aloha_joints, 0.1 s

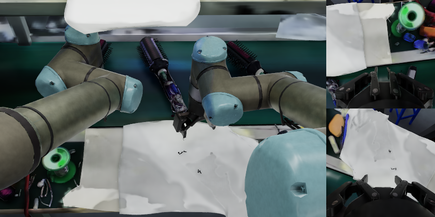R joints 97 -68 103 -126 -90 -13, 556 -104 62, 0 0 -100, -35 94 0, 87. L joints 67 -64 96 -123 -90 -15, 619 186 62, -1 1 -100, 13 99 1, 32. Camera -11 23 880, 62 -3 -78, -3 -100 1
[1.168, -1.109, 1.684, -2.151, -1.577, -0.257, 0.37, 1.694, -1.189, 1.806, -2.199, -1.579, -0.221, 1.00]

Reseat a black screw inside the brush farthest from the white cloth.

[1.215, -1.090, 1.666, -2.157, -1.580, -0.508, 0.21, 1.694, -1.189, 1.805, -2.199, -1.579, -0.221, 1.00]
